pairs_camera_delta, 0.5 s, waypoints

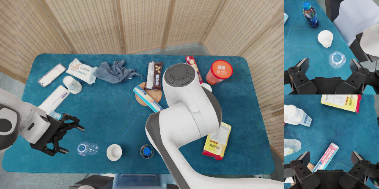R 162 74 641, 24 37 90, -19 93 -33, 85. L -258 174 584, 45 54 71, -52 81 -28, 85. Camera 849, 1 -36 -93

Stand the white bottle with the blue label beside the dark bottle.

R: position x=+55 y=-43 z=+14 rotation rx=-2.1 ry=+2.1 rz=+0.9 grip=+1 | L: position x=-10 y=-15 z=-18 rotation rx=-0.6 ry=-2.4 rz=+0.6 grip=+1
